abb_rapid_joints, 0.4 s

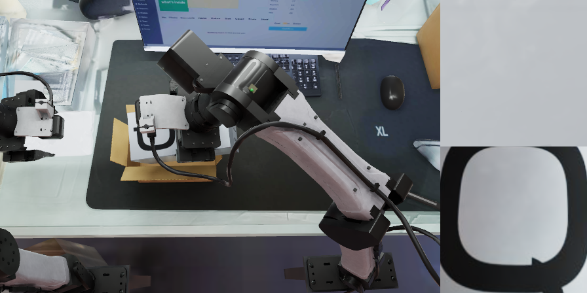R joints 51 116 139 -86 -10 -44, 258 56 285, 14 45 -88, 98 7 19, 92. L joints 17 94 92 -87 24 110, 297 331 201, 13 -38 -91, -99 3 -16, 88. Camera 8 -2 865, 35 -2 -94, -5 -100 1
T_ROB_R: MoveAbsJ [50.9,115.9,138.8,-86.1,-9.6,-43.7], vmax, fine, tool0;
T_ROB_R: g_MoveTo 92.1;
T_ROB_L: MoveAbsJ [17.2,94.0,92.4,-87.0,24.4,110.4], vmax, fine, tool0;
T_ROB_L: g_MoveTo 88.0;

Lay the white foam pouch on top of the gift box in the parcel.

T_ROB_R: MoveAbsJ [52.5,119.1,142.9,-80.8,-6.9,-41.5], vmax, fine, tool0;
T_ROB_R: g_MoveTo 51.4;
T_ROB_L: MoveAbsJ [16.7,92.5,92.7,-87.8,26.1,109.8], vmax, fine, tool0;
T_ROB_L: g_MoveTo 77.2;
